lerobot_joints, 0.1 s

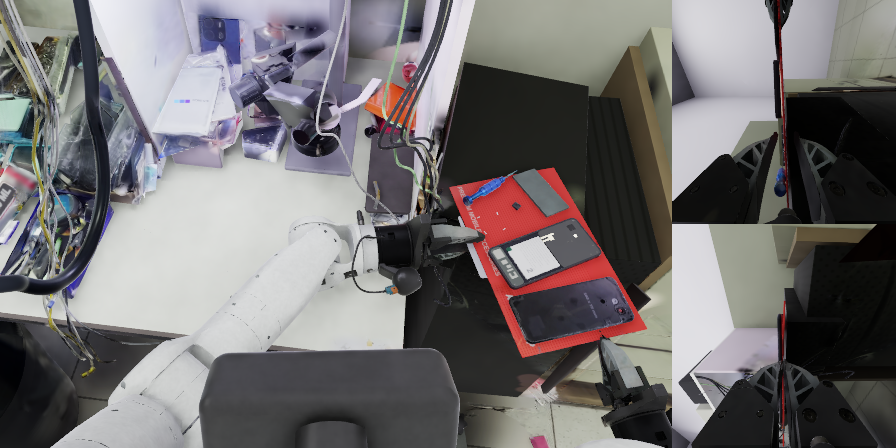R joints -40 -1 -46 -102 171 -13 84, 276 -393 126, 99 15 -1, -1 0 -100, 2. L joints 57 -94 -48 -44 91 -48 27, 442 -241 121, 10 -99 0, 0 0 -100, 26. Camera -3 1 872, 53 -3 -85, -2 -100 2
{"right_j1.pos": -39.7, "right_j2.pos": -0.7, "right_j3.pos": -46.5, "right_j4.pos": -102.0, "right_j5.pos": 171.4, "right_j6.pos": -13.1, "right_j7.pos": 83.8, "right_grip.pos": 2, "left_j1.pos": 57.1, "left_j2.pos": -94.0, "left_j3.pos": -47.7, "left_j4.pos": -43.8, "left_j5.pos": 91.0, "left_j6.pos": -48.3, "left_j7.pos": 27.0, "left_grip.pos": 31}

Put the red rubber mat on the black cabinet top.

{"right_j1.pos": -39.7, "right_j2.pos": -0.7, "right_j3.pos": -46.5, "right_j4.pos": -101.9, "right_j5.pos": 171.4, "right_j6.pos": -13.1, "right_j7.pos": 83.8, "right_grip.pos": 0, "left_j1.pos": 57.1, "left_j2.pos": -94.1, "left_j3.pos": -47.7, "left_j4.pos": -43.7, "left_j5.pos": 91.0, "left_j6.pos": -48.3, "left_j7.pos": 27.0, "left_grip.pos": 32}
